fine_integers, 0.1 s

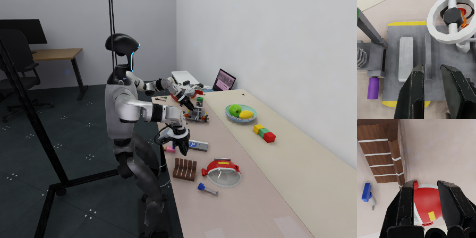R 227 -311 85, 23 -9 -97, 50 86 4, 22. L 378 87 56, 63 -32 -71, -49 -87 -3, 18. Camera 69 -845 587, 20 83 -53, 97 -23 0
22683,-31125,8475,7631,27889,-431,2240,37800,8730,5647,26684,-7166,11159,1778

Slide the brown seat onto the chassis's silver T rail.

22047,-32007,8272,7159,28070,-1263,2228,37800,8728,5649,26684,-7169,11165,1845
